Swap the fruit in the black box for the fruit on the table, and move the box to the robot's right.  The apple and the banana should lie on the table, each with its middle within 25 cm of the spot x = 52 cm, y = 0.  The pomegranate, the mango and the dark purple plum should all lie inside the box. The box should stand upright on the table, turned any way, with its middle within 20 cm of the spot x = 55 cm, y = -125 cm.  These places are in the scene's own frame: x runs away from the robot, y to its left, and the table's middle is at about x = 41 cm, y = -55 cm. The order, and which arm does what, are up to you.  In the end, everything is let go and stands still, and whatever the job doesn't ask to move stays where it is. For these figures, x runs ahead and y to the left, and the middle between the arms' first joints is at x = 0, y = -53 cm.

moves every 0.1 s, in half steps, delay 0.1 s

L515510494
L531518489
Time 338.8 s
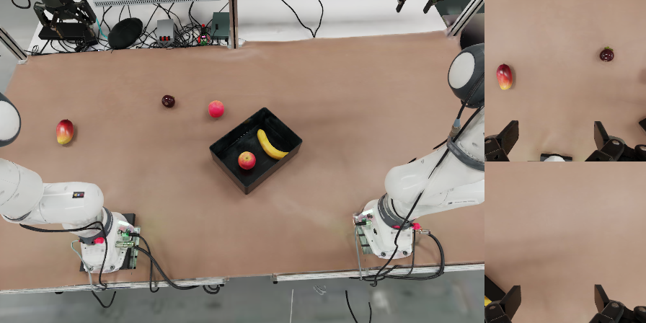C564 R644655467498600495600502498084e637603352 L372650436497600496599504516084e373598321

L570538475500504500500
L602554462502506499500
L636570447503510498500
L653580430506512498500
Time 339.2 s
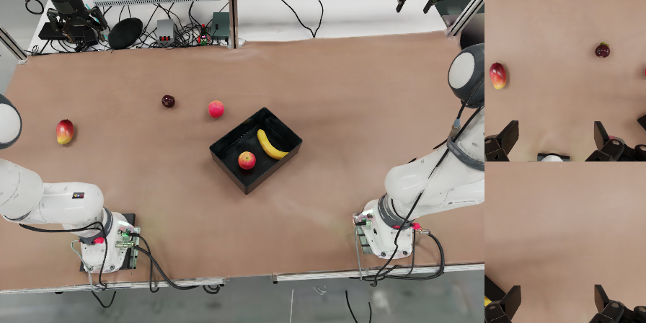C564 R644655467498600495600502498084e637603352 L381657434496600494599504513084e374598320

L658584420506514498500
L656584413506514498500
L652584414506514498500
L650584418505516497500
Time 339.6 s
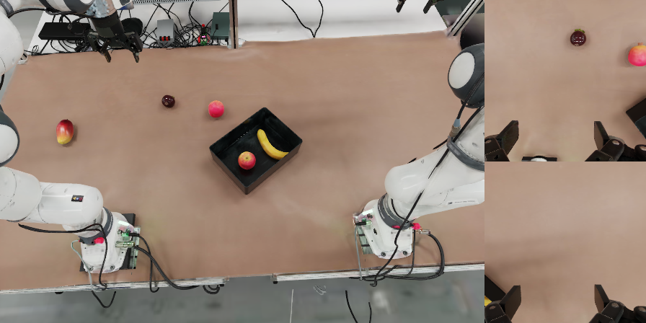C564 R644655467498600495600502498084e637603352 L406670426496600495600504505084e377597315

L649584421505516497500
L649584423505518497500
L648584426505518497500
L650584430504518495500
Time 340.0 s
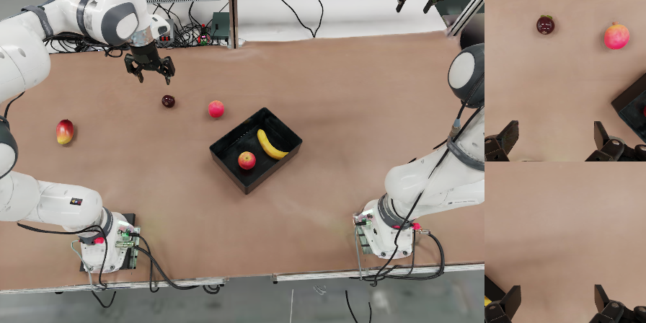C564 R644655467498600495600502498084e637603352 L430684415496600497600504494084e379597312

L655586433504518495500
L659590438501518494500
L661592442499518496500
L662594443499518496500
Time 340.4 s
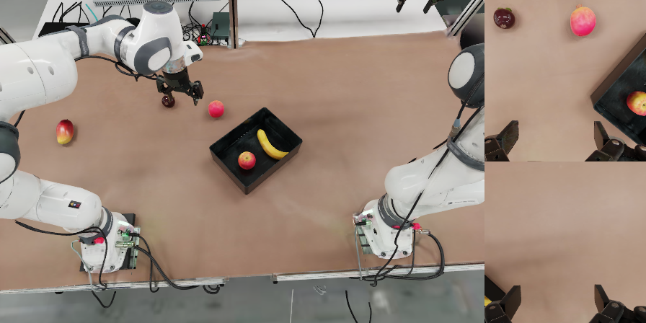C564 R644655467498600495600502498084e637603352 L453696404497600499599502484084e383598314

L660594447501518497500
L662592451502518499500
L666590453502516499500
L670588455501516497500
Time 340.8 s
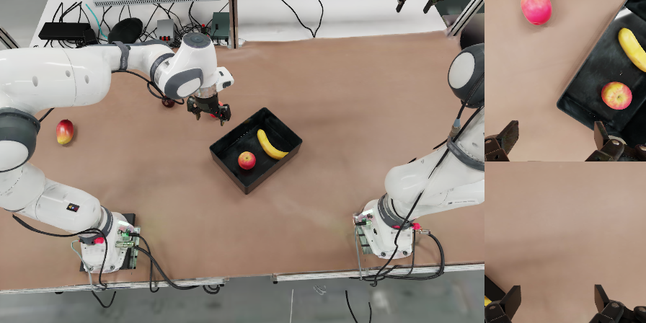C564 R644655467498600495600502498084e637603352 L476711393499600500596501474084e389601325

L669588458499514498500
L668588459498512497500
L640584471499508498500
L613580481
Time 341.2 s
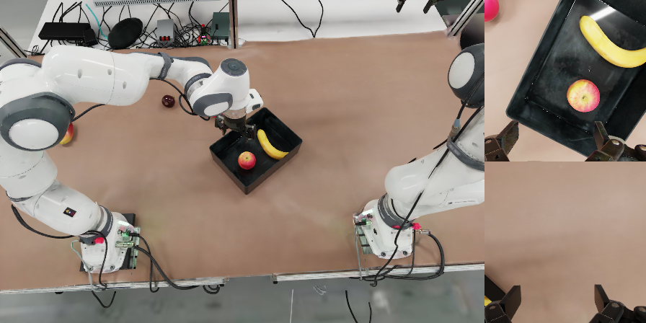C564 R644655467498600495600502498084e637603352 L498724384499600500594501466084e399608339

L568568497
L537558509
L517532515
L510512515
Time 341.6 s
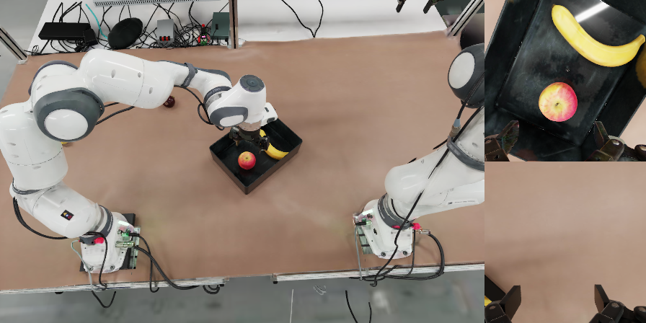C564 R644655467498600495600502498084e637603352 L508736381499600498593500465084e407615347

L509496513
L511492512
L511492509
L509494506
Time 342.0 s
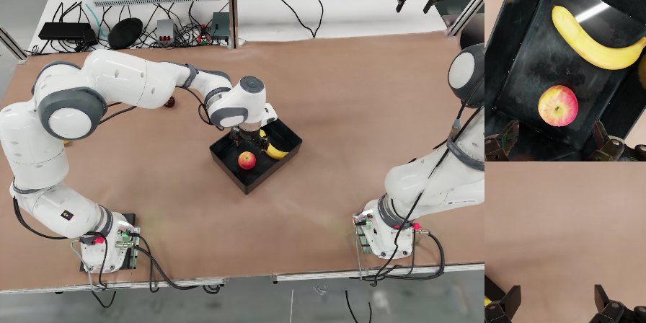C564 R644655467498600495600502498084e637603352 L508737382499600498594500465084e408616348

L505498504
hold
hold
hold
